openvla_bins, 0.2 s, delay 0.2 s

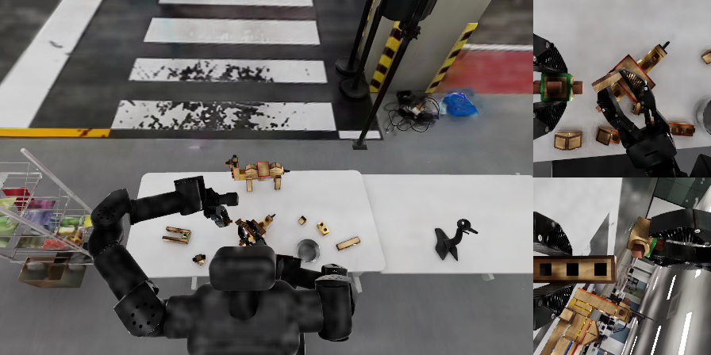R -105 229 1364, -51 -74 45, 80 -60 -8, 31. L -189 192 1282, 25 52 82, 1 84 -54, 31. Camera 1429, 2 -53 -85

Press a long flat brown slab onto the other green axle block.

128 128 128 128 128 128 44 131 130 134 128 154 170 44
